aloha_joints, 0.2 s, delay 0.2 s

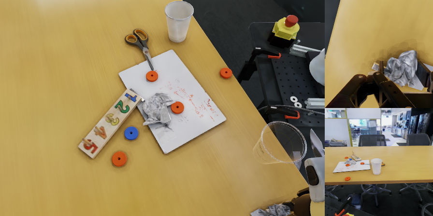R joints 43 19 14 -138 -13 155 111, 258 422 20, 0 0 -100, 69 72 0, 51. Camera 520 427 544, 3 -45 -89, -100 -4 -1
[0.743, 0.323, 0.250, -2.406, -0.222, 2.704, 1.945, 0.59]

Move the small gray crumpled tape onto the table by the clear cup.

[0.744, 0.317, 0.250, -2.411, -0.222, 2.704, 1.945, 0.76]
